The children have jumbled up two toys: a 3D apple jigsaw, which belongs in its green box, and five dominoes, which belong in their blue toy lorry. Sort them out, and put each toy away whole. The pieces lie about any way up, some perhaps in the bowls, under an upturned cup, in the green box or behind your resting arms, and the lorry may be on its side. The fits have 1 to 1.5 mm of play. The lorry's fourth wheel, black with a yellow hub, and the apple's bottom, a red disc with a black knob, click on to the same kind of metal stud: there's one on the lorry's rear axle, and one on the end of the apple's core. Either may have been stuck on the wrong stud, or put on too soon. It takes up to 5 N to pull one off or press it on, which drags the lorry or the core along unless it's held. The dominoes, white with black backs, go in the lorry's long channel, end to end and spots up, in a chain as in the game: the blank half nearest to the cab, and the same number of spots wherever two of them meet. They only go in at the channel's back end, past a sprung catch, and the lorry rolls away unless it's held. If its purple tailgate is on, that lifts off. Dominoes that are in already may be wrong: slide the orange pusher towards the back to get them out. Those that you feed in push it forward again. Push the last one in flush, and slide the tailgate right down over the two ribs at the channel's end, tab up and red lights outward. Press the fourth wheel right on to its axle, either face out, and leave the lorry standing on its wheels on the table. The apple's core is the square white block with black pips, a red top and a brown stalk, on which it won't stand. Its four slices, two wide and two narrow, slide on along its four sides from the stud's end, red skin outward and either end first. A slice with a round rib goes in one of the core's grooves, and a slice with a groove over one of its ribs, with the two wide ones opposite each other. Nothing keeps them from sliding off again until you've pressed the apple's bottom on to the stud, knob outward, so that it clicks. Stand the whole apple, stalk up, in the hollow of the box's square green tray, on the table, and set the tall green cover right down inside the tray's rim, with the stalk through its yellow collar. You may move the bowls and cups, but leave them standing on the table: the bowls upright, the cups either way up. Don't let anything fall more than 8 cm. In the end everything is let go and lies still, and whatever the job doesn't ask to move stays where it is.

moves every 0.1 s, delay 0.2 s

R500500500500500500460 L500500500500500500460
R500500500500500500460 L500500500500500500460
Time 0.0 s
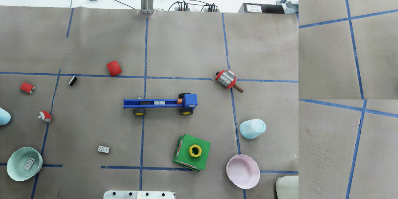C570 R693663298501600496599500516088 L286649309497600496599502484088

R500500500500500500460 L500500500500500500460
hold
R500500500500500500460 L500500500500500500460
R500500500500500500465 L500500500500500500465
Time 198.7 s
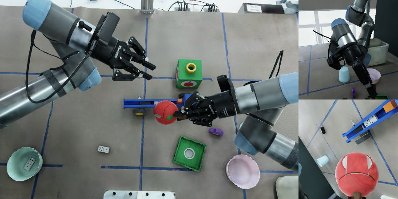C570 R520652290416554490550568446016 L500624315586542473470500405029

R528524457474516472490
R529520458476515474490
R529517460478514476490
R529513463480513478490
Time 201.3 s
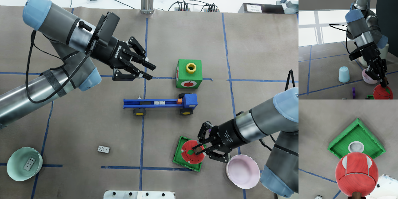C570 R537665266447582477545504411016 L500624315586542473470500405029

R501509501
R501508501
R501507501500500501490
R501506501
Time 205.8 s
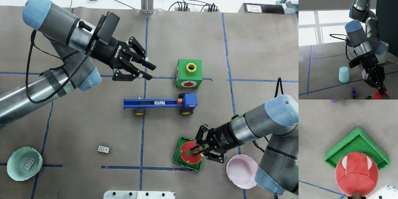C570 R538675266446581477545504411016 L500624315586542473470500405029

R501498500
R501497500
R501496499
R501496499
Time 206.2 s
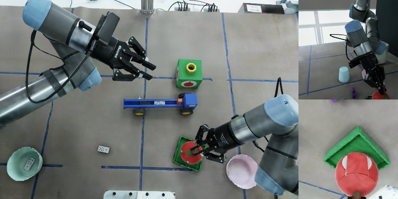C570 R538675266446581477545504411016 L500624315586542473470500405029

R501497500
R501498500
hold
hold
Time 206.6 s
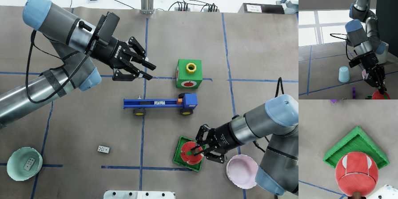C570 R538675266447581477545504411016 L500624315586542473470500405029

R500499500
R500501500
hold
R500502500
R500503500
R500505500
R500506500
R499505500
R499503499
R499502499
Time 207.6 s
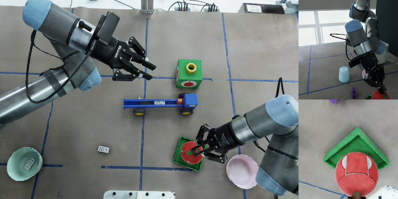C570 R538675266446581477545504411016 L500624315586542473470500405029

R500500500
hold
R500499500
R501498500
R501497500
R501497500
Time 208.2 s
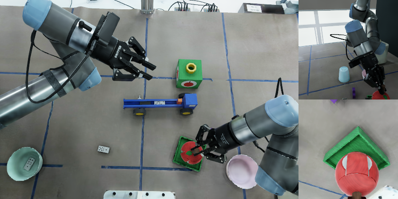C570 R538675266446581477545504411016 L500624315586542473470500405029

R500497500
hold
hold
hold
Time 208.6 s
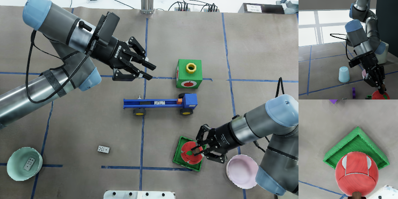C570 R538675266447581477545504411016 L500624315586542473470500405029

hold
hold
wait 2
R500501500500500500530
R500501500500500500530
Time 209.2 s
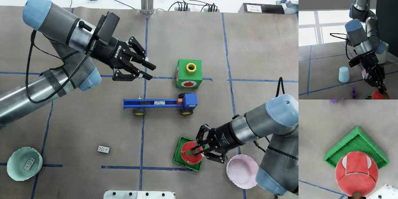C570 R538675266447581477545504411016 L500624315586542473470500405029

R500501500500500500530
R500501500500500500530
R500501500500500500522
R500501500500500500507
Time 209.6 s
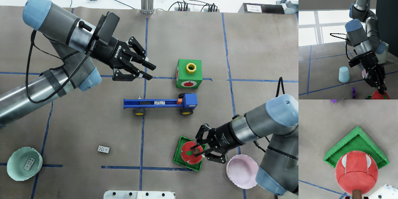C570 R538675266447581477545504411031 L500624315586542473470500405029

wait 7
R508488503
R515477507
R522466510
R527459513
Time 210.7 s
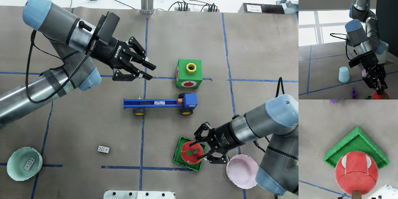C570 R538674266447581477545504411046 L500624315586542473470500405029

R522467510
R516476507
R509486504
R505492502
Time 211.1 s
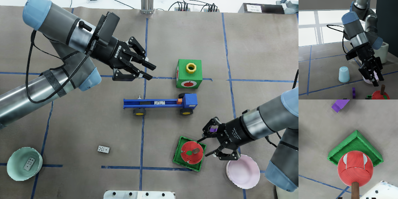C570 R544666268447581477545504411046 L500624315586542473470500405029

R502496501
hold
hold
R498503500
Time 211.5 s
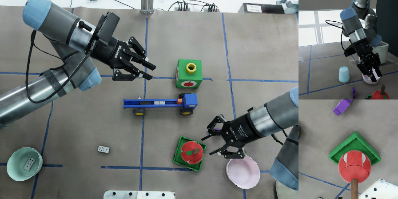C570 R546663269446581477545504411046 L500624315586542473470500405029

R498503500
R498503500
R499503499
R499502499
hold
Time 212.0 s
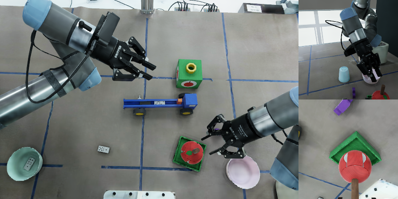C570 R545663269446581477545504411046 L500624315586542473470500405029

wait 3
R500502506501499500500
R496509521503498498500
R492518544506496495500
R487525571509494491500
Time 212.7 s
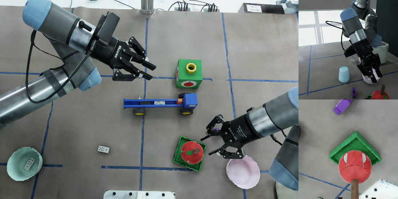C570 R545664269447581477545504411046 L500624315586542473470500405029

R483528597511491488500
R480525619512489485500
R484518598509491488500
R484509607508490487500
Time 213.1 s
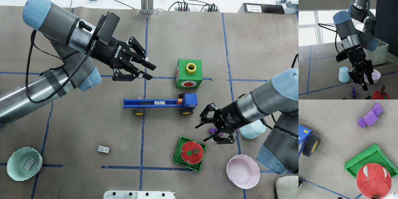C570 R543670284453586480550507413046 L500624315586542473470500405029

R485497612507489486500
R485485620506488485500
R487473620505488486500
R489464610503488487500
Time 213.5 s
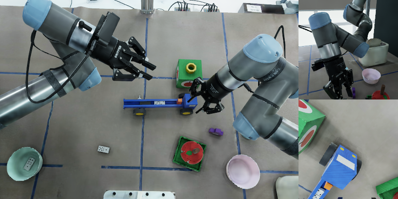C570 R539673310465592483558507419046 L500624315586542473470500405029

R492461592502490489500
R495465568501492492500
R497474544500495495500
R499483526500497497500
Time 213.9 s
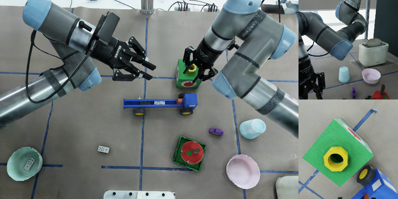C570 R537667337477596483566502425046 L500624315586542473470500405029

R500491514
R500495507
R500497504
R500498502
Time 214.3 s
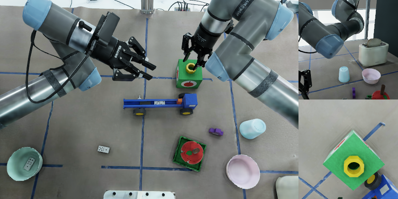C570 R536662345481597482569500427046 L500624315586542473470500405029

R501498502
R501499501
hold
hold
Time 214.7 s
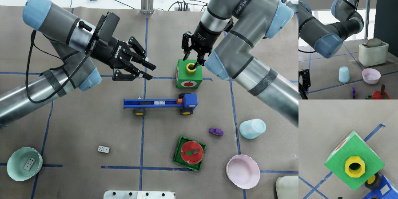C570 R536661346482597482569500427046 L500624315586542473470500405029

hold
hold
R502505502500500500511
R505510505500500500511
R508514507500501500511
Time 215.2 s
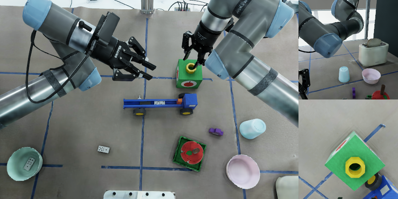C570 R536661346482597482569500427046 L500624315586542473470500405029

R511517509500501500511
R512519510
R512519511
R511517510
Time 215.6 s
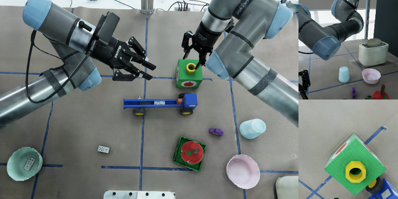C570 R538664347481597482569500427057 L500624315586542473470500405029

R509517508
R508516507
R507516506
R506515505
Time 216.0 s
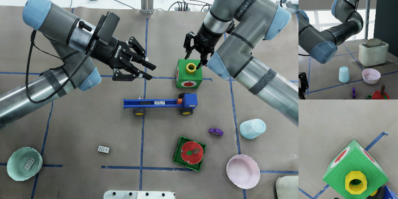C570 R540668350481597482568500427057 L500624315586542473470500405029

R505514504
R505514503
R503511502
R502511500
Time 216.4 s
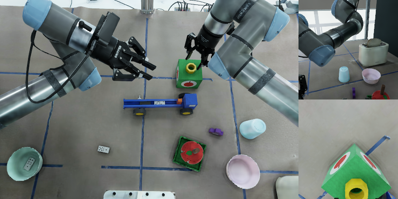C570 R542671351481597482568500427057 L500624315586542473470500405029

R500510499
R500510498
R499510498
R499509497
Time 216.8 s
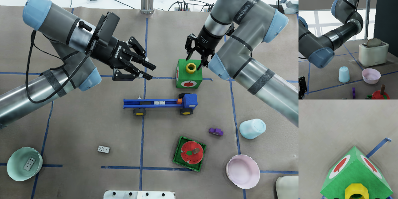C570 R542673352481597483568500427057 L500624315586542473470500405029

R499509497
R499508497
R499508498
R499507498
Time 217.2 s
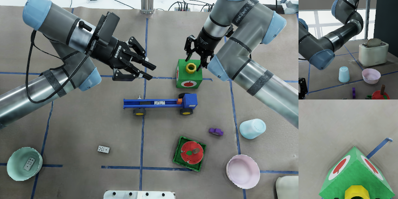C570 R542675351481597483568500427057 L500624315586542473470500405029

R499507498
R499507498
R499506498
R499506498
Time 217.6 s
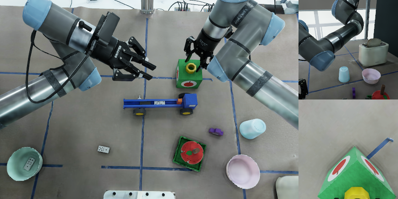C570 R542676351481597483568500427057 L500624315586542473470500405029

R499506498
R499505498
R499506498
R499506498
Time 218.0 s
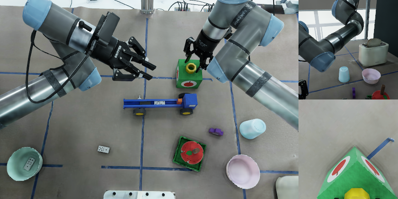C570 R542677351481597483568500427057 L500624315586542473470500405029

R499506498
R499506498
R499504498
R499504498
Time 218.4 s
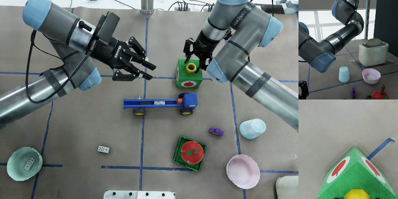C570 R542678351481597483568500427057 L500624315586542473470500405029

R499503498
R499502498
R500502498500500500460
R500501499500500500460
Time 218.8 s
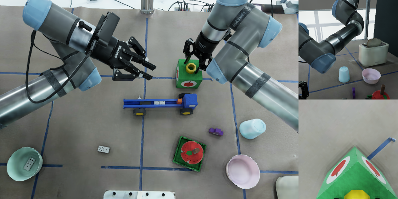C570 R542679351481597483568500427057 L500624315586542473470500405029

R500501499500500500460
hold
R500500500500500500460
R500500500500500500460
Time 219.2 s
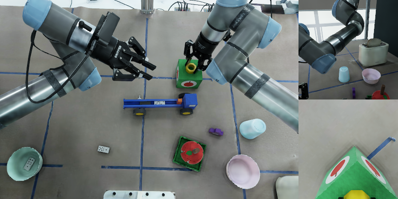C570 R542679350481597482568500427043 L500624315586542473470500405029

R500500500500500500460
R500500500500500500460
hold
hold
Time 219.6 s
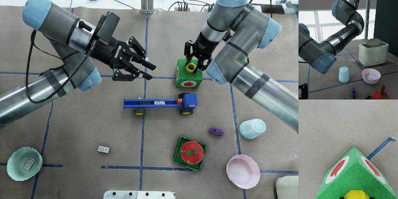C570 R541679350481597482568500427041 L500624315586542473470500405029

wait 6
R500476500
R500453499
R501434487
R503421477
R504418465
R504436469
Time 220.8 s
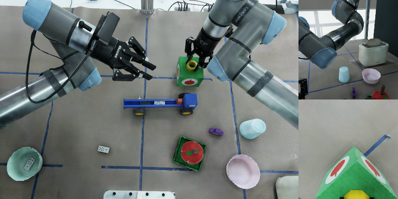C570 R541671349481597482568500427041 L500624315586542473470500405029

R504436464
R504435461
R504429455
R505424451
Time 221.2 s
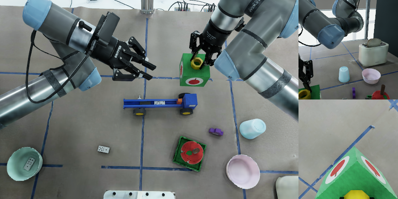C570 R542654341481597482568500427041 L500624315586542473470500405029

R504440461
R504439460
R504437459
R505430454
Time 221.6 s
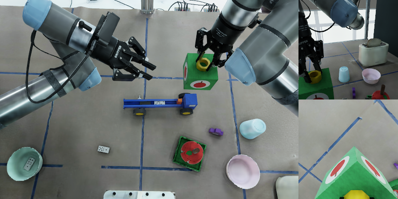C570 R542638330481597482568500427041 L500624315586542473470500405029

R504444464
R502459474
R501475486
R501486493
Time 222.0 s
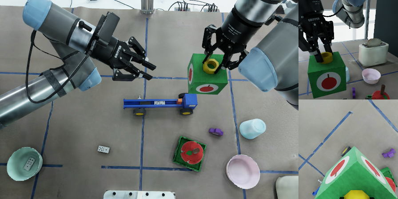C570 R543624321482597482568499427041 L500624315586542473470500405029

R500492497
R500495499
R500497500
R500498501
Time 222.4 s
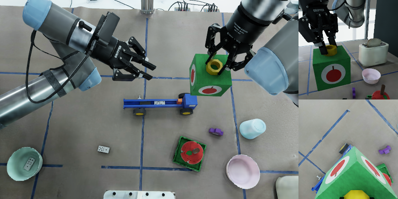C570 R543620318481597482568500427041 L500624315586542473470500405029

hold
hold
hold
hold
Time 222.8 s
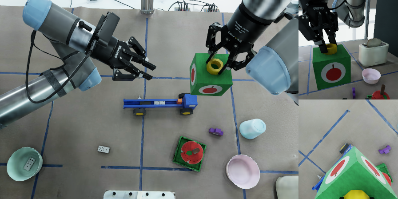C570 R543619318481597482568500427041 L500624315586542473470500405029

R498506505
R493520518
R487541535
R481565552
R479587563
R481601567
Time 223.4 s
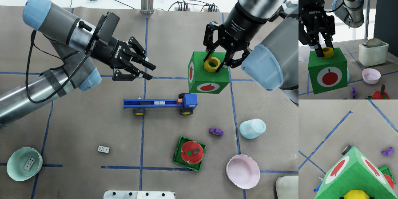C570 R542623322481597483568500427041 L500624315586542473470500405029

R485606564
R491600554
R495581540
R498555525
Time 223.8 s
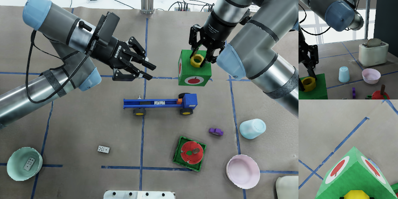C570 R537645338481597483568500427041 L500624315586542473470500405029

R499534513
R499518506
R499509502
R499505500
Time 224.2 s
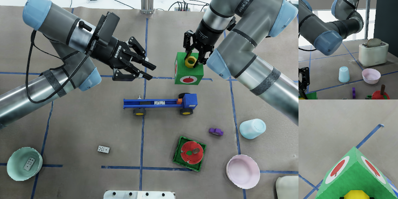C570 R537660346481597483568500427041 L500624315586542473470500405029

R499503499
R499502498
hold
hold
